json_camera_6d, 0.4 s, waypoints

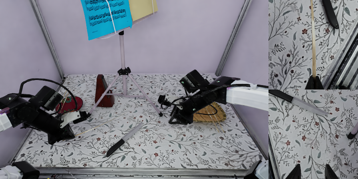R 163 125 642, -48 56 68, 33 -61 73, 34. L -250 187 600, 37 58 72, 46 56 -69, 4. Camera 663, -2 -76 -65
{"right": {"position": [0.163, 0.125, 0.642], "rotation": [-0.816, -0.569, -0.105, 0.328, -0.605, 0.725], "gripper": 0.034}, "left": {"position": [-0.250, 0.187, 0.600], "rotation": [0.810, -0.584, 0.059, 0.457, 0.564, -0.688], "gripper": 0.004}}

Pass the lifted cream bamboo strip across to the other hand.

{"right": {"position": [0.087, 0.107, 0.608], "rotation": [-0.822, -0.384, -0.422, -0.087, -0.646, 0.758], "gripper": 0.035}, "left": {"position": [-0.202, 0.165, 0.590], "rotation": [0.883, -0.442, -0.160, 0.181, 0.634, -0.752], "gripper": 0.000}}
